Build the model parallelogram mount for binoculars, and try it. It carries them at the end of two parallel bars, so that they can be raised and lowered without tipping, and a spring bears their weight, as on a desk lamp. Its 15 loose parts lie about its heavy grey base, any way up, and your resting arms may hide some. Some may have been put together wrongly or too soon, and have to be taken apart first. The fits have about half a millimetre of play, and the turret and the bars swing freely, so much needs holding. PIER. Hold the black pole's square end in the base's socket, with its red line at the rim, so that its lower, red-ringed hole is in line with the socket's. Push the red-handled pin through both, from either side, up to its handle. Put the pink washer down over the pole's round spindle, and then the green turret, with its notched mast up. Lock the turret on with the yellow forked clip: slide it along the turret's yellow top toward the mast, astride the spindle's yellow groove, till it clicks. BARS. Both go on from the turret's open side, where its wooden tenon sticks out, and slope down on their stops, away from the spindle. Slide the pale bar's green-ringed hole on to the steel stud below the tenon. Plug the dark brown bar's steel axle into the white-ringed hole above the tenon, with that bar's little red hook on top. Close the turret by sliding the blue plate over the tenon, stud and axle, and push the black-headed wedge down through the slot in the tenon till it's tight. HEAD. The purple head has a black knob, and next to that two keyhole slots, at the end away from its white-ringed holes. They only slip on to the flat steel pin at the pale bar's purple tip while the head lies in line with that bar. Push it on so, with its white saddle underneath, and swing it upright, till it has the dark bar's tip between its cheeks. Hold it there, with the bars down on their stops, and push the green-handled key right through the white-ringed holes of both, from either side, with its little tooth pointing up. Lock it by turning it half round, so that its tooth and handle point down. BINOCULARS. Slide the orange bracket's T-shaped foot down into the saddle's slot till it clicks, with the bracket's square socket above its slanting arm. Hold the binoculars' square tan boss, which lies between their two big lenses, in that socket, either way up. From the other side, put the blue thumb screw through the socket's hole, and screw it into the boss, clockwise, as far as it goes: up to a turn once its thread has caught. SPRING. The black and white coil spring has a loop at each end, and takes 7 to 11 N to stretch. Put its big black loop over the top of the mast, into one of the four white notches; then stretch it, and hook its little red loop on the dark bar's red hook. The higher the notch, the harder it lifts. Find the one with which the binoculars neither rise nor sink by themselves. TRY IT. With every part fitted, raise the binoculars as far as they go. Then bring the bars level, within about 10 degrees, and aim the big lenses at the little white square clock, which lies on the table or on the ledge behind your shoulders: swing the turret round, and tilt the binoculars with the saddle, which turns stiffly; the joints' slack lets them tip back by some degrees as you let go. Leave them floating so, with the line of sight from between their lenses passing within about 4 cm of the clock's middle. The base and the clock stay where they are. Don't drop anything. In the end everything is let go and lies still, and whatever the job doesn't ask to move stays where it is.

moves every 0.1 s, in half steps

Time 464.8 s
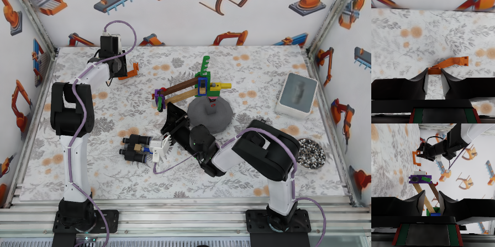C561 R487700379430501571496400498039 L433729441492571570599501510032

R500504500 L500498500500500500468
R500504500 L500498500500500500468
R500504500
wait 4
R500504500
hold
hold
L500488500
L500478500
L500466500
L500456500
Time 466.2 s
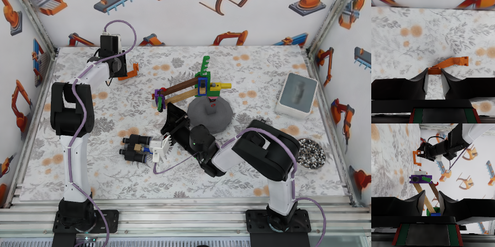C561 R487701379430502571496400498039 L433728441492572568599502510032

L509422477503502500490
L519388452507504497490
L528358425509506497490
L523366443512504496490
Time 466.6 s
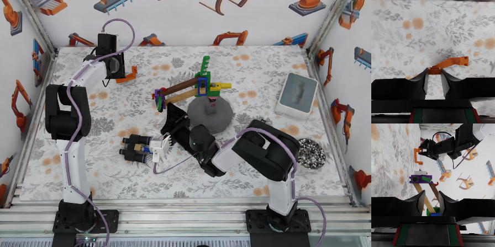C561 R487701379430502571496400498039 L433721433492575566600502509032

L533360442517506497490
L536380428513506495490
L539392395508506496490
L540400394509506494490
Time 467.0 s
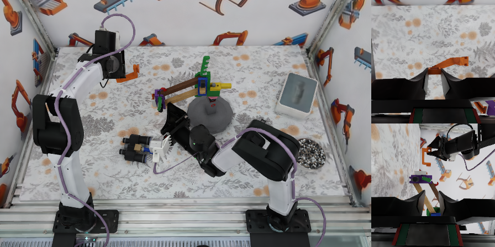C561 R487701379430502571496400498039 L438707421496574567600501505032

L538408404512504494490
L532424412513502495490
L520446440511500495490
L518462439509498497490
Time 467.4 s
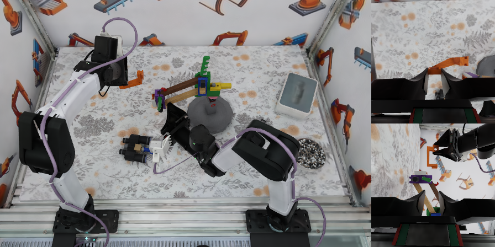C561 R487701379430502571496400498039 L444700408501573568600499501032

L518468439511498498490
L522472430511498498490
L521460442515500496490
L514460459518498495490
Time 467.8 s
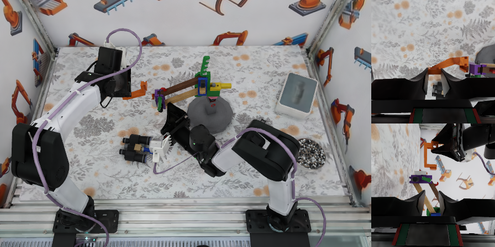C561 R487701379430502571496400498039 L447702398502575566600498498032

L509466470518496495490
L508472479517496497490
L509470487518496495490
L507466493521496495490
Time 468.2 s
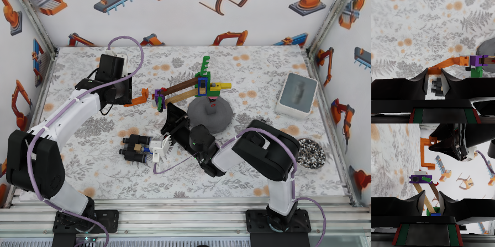C561 R487701379430502571496400498039 L449704391503576565600498497032

L508462496521494495490
L507460497522494496490
L508460499522496496490
L506462499521496495490
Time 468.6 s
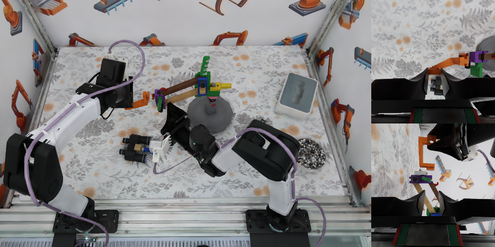C561 R487701379430502571496400498039 L450705389503576565600498497032

L503460502521496495490
L501460508521494495490
L503460509519496497490
L502458511519496497490
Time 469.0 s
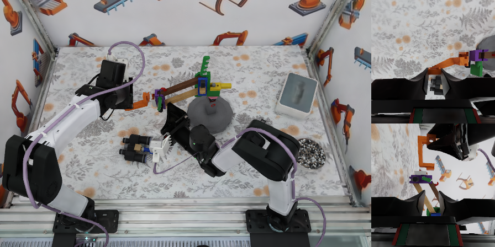C561 R487701379430502571496400498039 L450705388503575566600498497032

L502458511519496497490
L502458511519496497490
L503464509518496495490
L501476508512496496490
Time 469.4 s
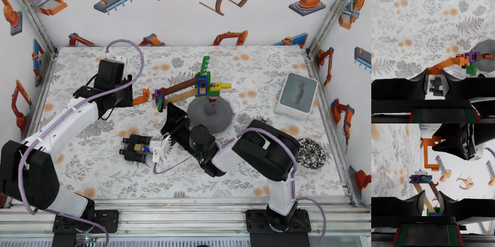C561 R487701379430502571496400498039 L450700389504570571600496498032

L499492504
hold
L500504500
hold
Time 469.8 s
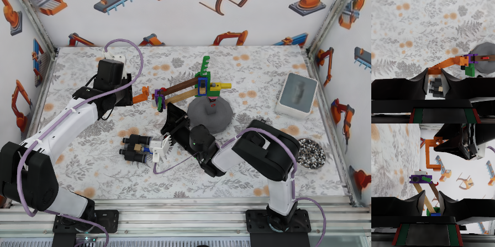C561 R487701379430502571496400498039 L450699390503569572600496499032

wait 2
L506508499
L509514501500500503490
L512518501
L512520504
L509520504502496501490
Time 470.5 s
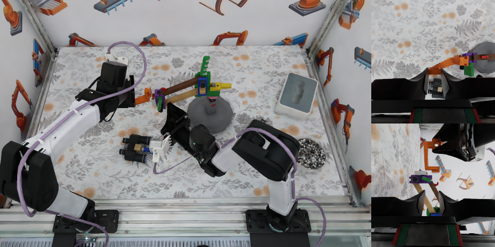C561 R487701379430502571496400498039 L452700389503568573600496499032

L510522507
L507524505
L504518505
L501518506
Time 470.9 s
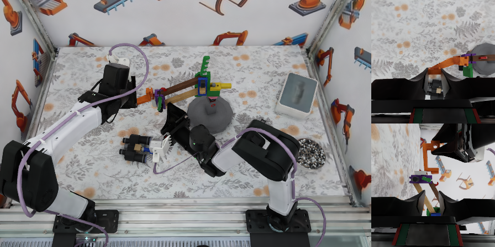C561 R487701379430502571496400498039 L453701389503567574600496500032

L501518506
L500520503
L500520503
L500518503
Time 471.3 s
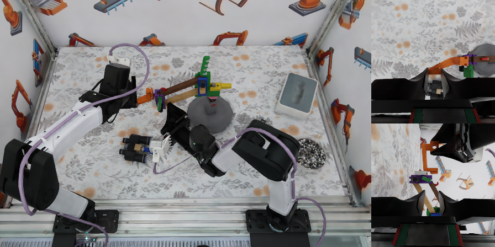C561 R487701379430502571496400498039 L453702390502567574600496501032

L500512500
L500506500
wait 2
L503506500
L506510499502498501490
